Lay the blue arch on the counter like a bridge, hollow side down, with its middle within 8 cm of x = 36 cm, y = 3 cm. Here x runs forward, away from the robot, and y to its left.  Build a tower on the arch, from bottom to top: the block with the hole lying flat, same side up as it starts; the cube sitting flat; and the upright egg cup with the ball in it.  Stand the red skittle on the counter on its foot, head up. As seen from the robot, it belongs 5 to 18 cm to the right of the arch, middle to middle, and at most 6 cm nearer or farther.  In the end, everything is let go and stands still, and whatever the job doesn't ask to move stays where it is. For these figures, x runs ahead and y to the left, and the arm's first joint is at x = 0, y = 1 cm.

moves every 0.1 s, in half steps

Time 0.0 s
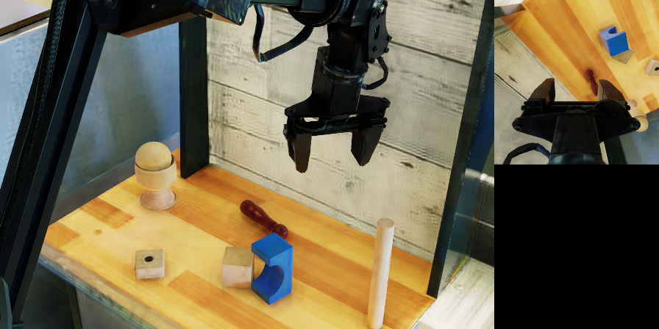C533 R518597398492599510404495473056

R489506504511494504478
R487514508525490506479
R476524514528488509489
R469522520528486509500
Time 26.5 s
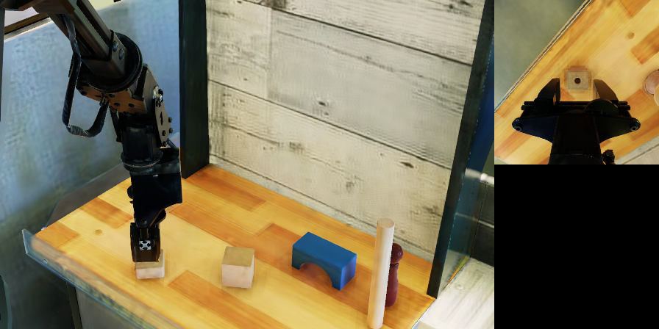C533 R474620394499600500491500600043

R501502496
hold
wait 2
R499510504502496500500
R498518511502496498500
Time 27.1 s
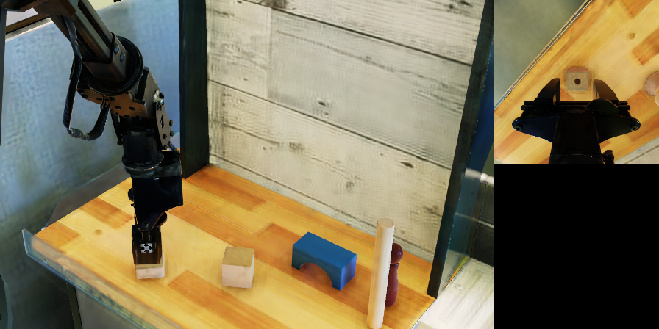C533 R474621394499600500489500599043

R498520511502496498500
R497514509
R497512505
R499512504
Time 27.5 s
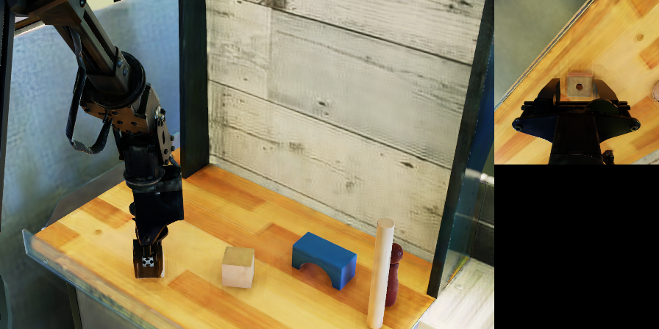C533 R474625394499600499489500599043

R498514502
R499514504
R499508504
R498504502
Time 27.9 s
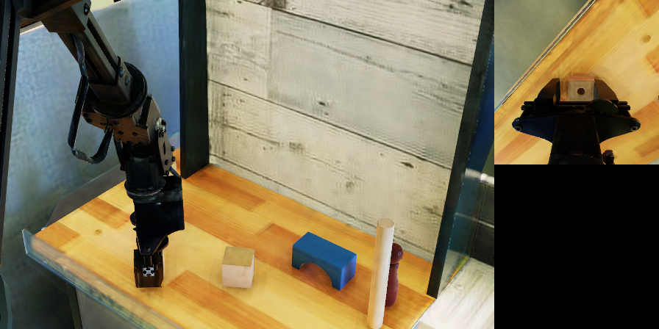C533 R475627394499600499489501599043

R499500506
R499500504502498498460
R499500504502498498460
R499498504500498500471
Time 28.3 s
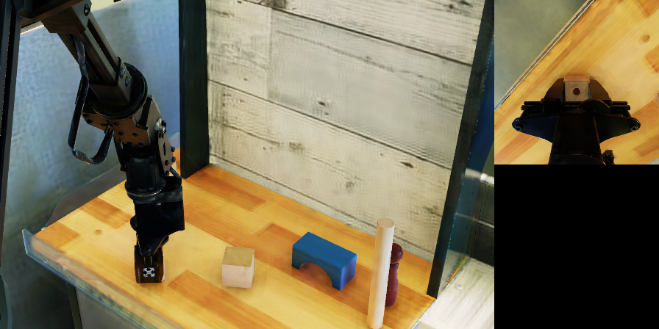C533 R475627394499600499489500599030

R499498504500500500471
R500498502500500500471
hold
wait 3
R512470500502508500490
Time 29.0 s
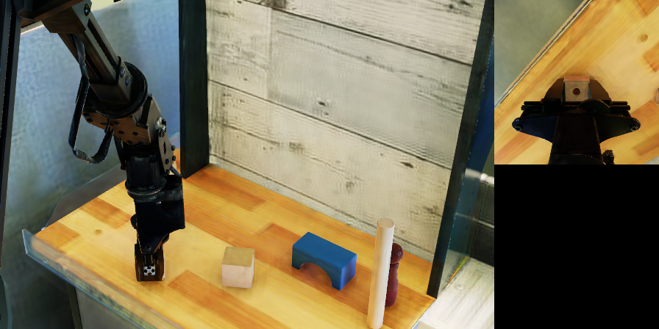C533 R475627394499600499489501599030

R522440500502518500490
R544434496500530500490
R567428501504538499490
R579442498504538499490
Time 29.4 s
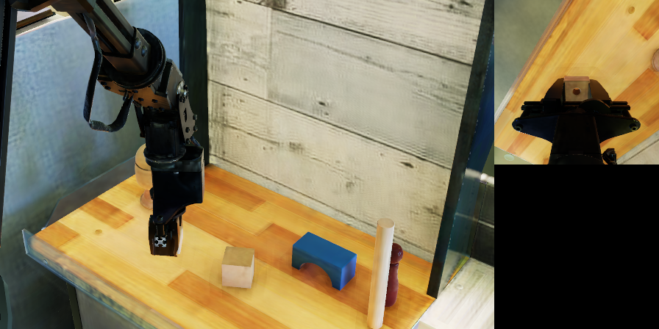C533 R482617394499600498506502600030

R581454498504536499490
R570466496504532499490
R572482492500532500490
R577492489496534501490
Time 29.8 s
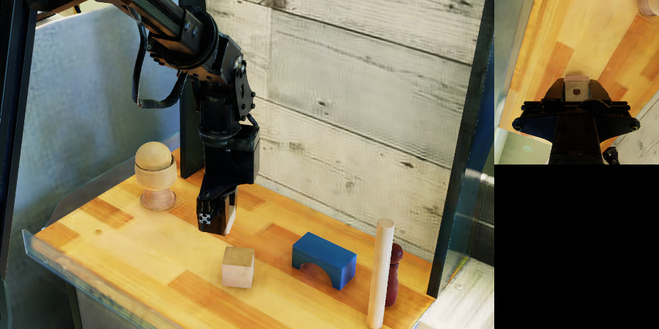C533 R495611394499600500526500597030

R567498490496530501490
R569500490498530502490
R574506491501534504490
R564506493500530502490
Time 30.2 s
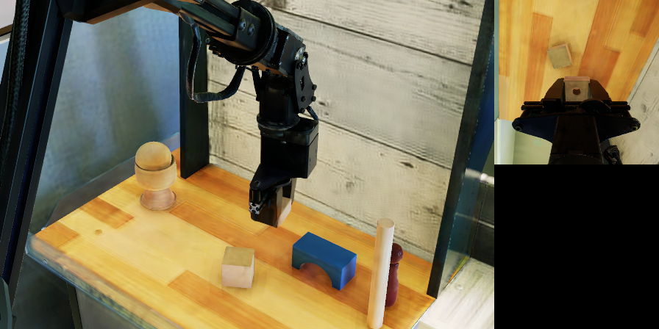C533 R508610395499600501543499590030

R561514489498530502490
R553520491498528502490
R547522492498524502490
R533516490498518502490
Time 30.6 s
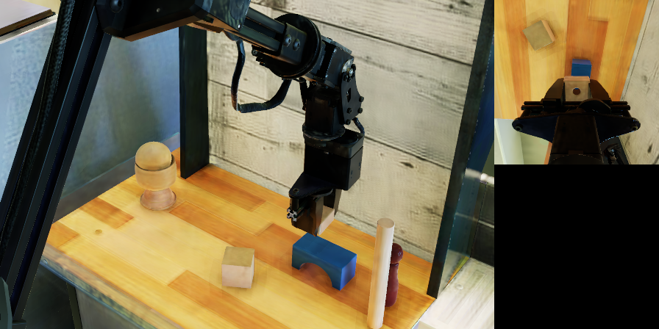C533 R518612394500600501556499583030

R519520493500512502490
R511522496500510500490
R508524499500510500490
R508520501502508500490
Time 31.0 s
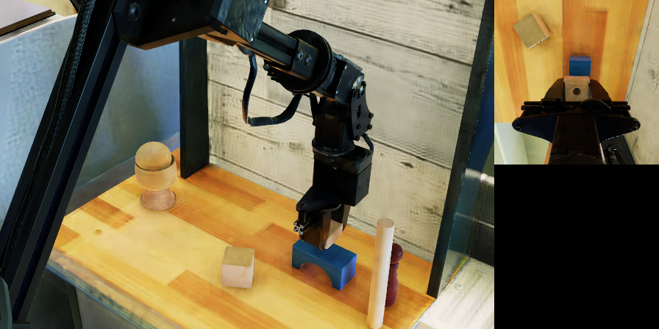C533 R519616393499600500560500580030

R506516499502508500490
R506516499500506500490
R504516499
R502516500
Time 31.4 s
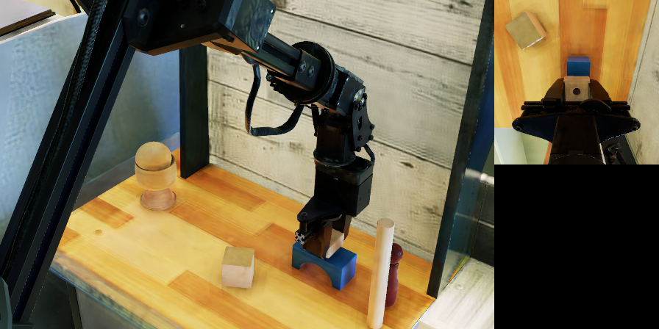C533 R520619394499600500561500579030

R502512498
R502504500
hold
hold
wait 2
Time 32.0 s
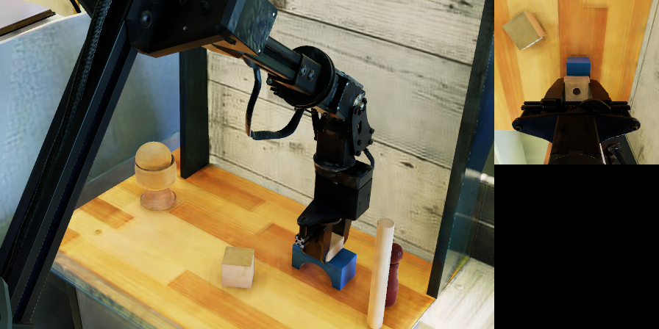C533 R520620393499600500561500579030

hold
hold
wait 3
R500500500502502500515
R500502500500500500515
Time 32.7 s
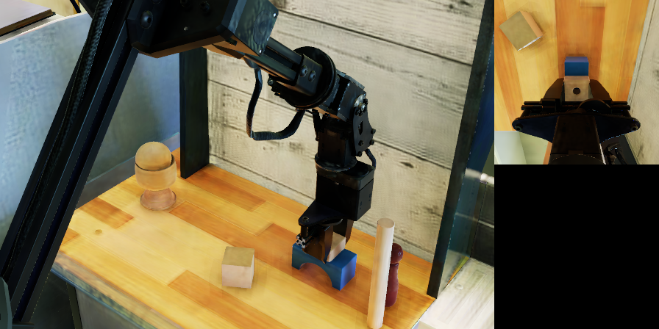C533 R520620394500600501562499579036

R500500498500500502512
hold
hold
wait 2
R493464505500492498500
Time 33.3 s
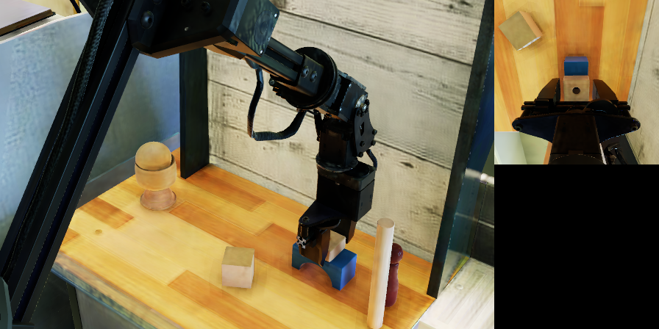C533 R520620393499600501563500578043

R486430511502488498500
R463440498498474498500
R446444491499462496500
R458466493498474498500
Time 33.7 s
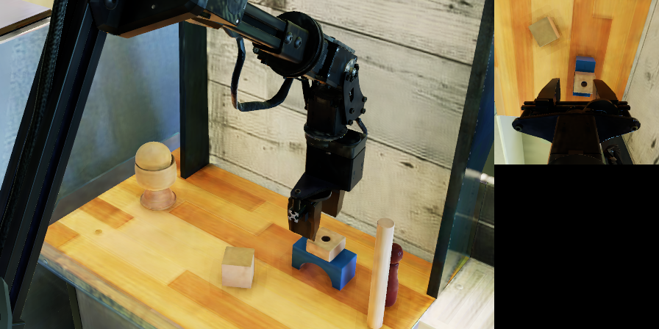C533 R516610393499600501553499585043

R448482503500472498500
R436490503503462495500
R431502502504460497500
R438510505502464498500
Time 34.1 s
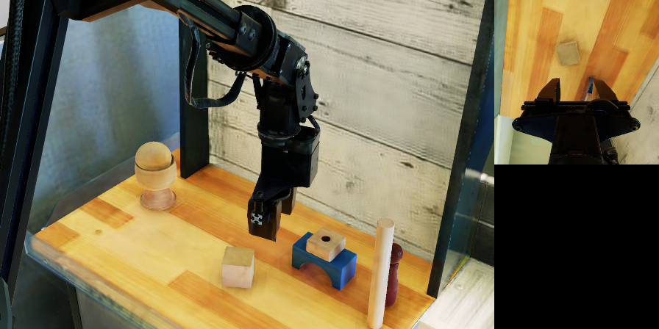C533 R505611392499600501534500594043

R449512501500472498500
R465518500500478498500
R480520499500484500500
R486518498498488500500
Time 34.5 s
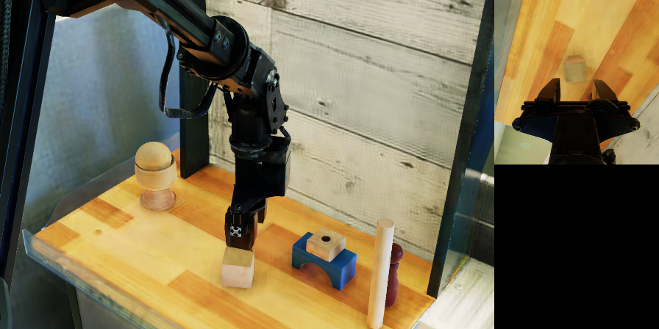C533 R500613392499600501523499597043

R489518498498490498500
R489516498498490500500
R489516496498490500500
R491518495498490500500
